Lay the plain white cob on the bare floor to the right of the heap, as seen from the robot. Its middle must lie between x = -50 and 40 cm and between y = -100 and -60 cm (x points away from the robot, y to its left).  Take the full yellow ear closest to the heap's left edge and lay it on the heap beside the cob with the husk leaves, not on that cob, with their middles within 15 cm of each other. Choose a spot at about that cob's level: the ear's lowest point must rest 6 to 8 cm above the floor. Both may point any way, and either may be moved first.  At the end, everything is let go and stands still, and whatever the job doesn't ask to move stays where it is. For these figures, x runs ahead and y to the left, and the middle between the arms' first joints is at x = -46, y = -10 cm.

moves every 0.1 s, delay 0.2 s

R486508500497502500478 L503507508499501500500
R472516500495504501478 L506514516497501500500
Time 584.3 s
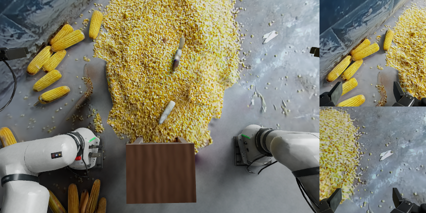C586 R643638310499587549600499504089e635591158 L380634306502587550600497503089e402589155

R452525500492506501480 L510525528495502501500
R445529500491507501491 L512528534494502501500
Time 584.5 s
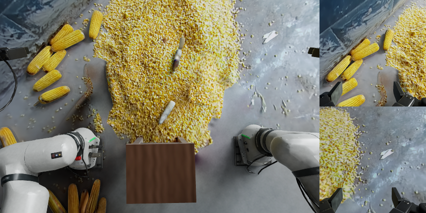C586 R639640309499589546600500502081e635590159 L380636307502587549600497502089e402587157

R439530497489508501500 L513530537494502501500
R439529496489509501500 L513531538494503500500
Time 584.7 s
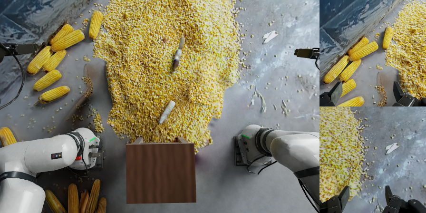C586 R629646309500591541600501498066e635586162 L382642313502589545600498500089e400580164

R440526493488509501500 L514532538494503500500
R440526490488509501500 L514532539494503501500
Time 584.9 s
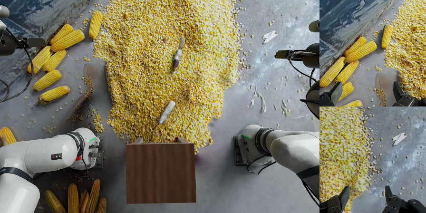C586 R617652308502594533600501491066e634581167 L385648320502591541600498499089e398572175

R439524488488509502500 L514531539494502501500
R439524486488509502500 L513531538494502501500
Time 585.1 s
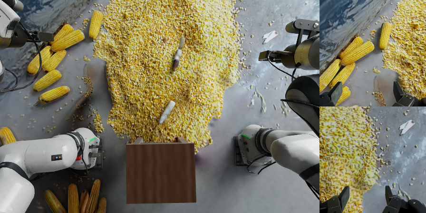C586 R604658306503597525599501485066e633575175 L388656328503593537600499496089e396566188

R439522482493508501500 L512531538494503501500
R440521480500507499500 L513531538494503501500
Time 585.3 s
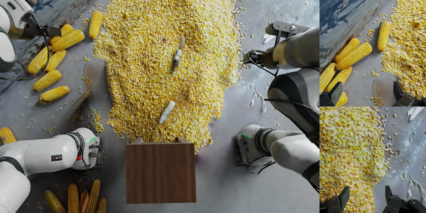C586 R592663303503599516598501478066e631571182 L391662335503595532600499494089e396562201

R441518474504507498500 L513531538493502501500
R442518470503508499500 L513532539493502501500
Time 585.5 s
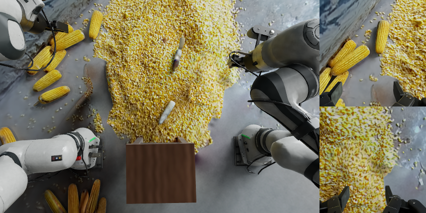C586 R579668300503599512596500473066e628568188 L394669343503596528600500492089e395561215

R444515469502507500500 L512533538494503501500
R444513468502507499500 L513533538494503501500
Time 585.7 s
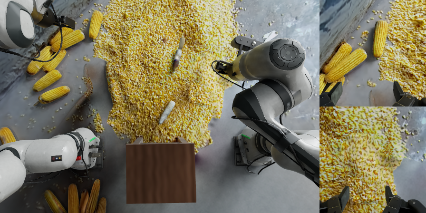C586 R567672294506599515595499467066e626568189 L397676350503597523600500490089e395562227

R445513464502507499500 L512533536494502501500
R445514465502506499500 L512534536494502501500
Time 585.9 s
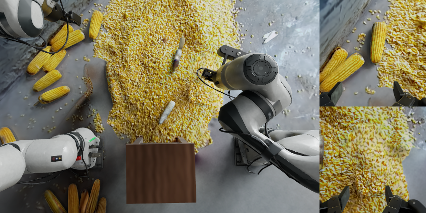C586 R556675287507599516593500463066e624567191 L399683358503598519599500488089e395564240

R447519470502506499500 L511536535494502502500
R447524471502506499500 L511537533493503502500
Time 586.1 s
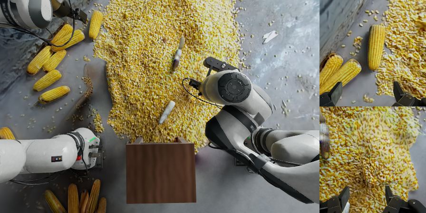C586 R544677279508598517591500458066e621567193 L402690365502599514599500486089e395569251

R452531476502506498500 L511536532493503501500
R471522488502504499500 L505520519496501500500
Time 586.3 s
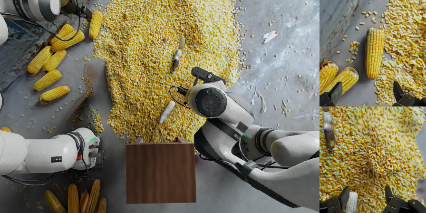C586 R533681272509598518589500454066e616566198 L404698371501599510599500484089e396574261

R480519494501503500500 L504520517496502501500
R481517492501503500500 L503509508497501501500
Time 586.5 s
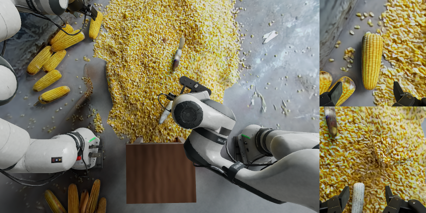C586 R525687267511598519587499451066e611565205 L407706377501600505598500482089e396580270

R475525487502504500500e467514491 L505517513497501501500
R475529490502504499500e458522471 L503520512497501501500
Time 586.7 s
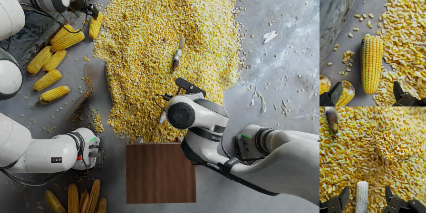C586 R522691266512597519586500449066e608565210 L407708379501600503598500481089e397584273

R486522495502502498500 L501513508
R493507496 L501505505
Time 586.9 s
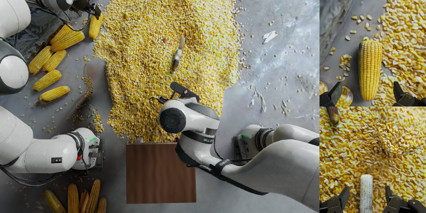C586 R517695264512597520584500446066e602568209 L408712382500600501598500481089e397587277

R499494499 L499497500
R502496502 L499497498
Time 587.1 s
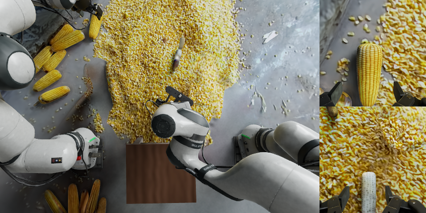C586 R514700263514597522584500446066e595572203 L409715383500600500598500480089e397590279

L499501499
R500502499
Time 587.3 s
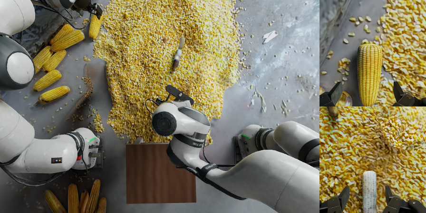C586 R514699263513597520584500445066e596571204 L409714383500600500598500480089e397590279

hold
hold
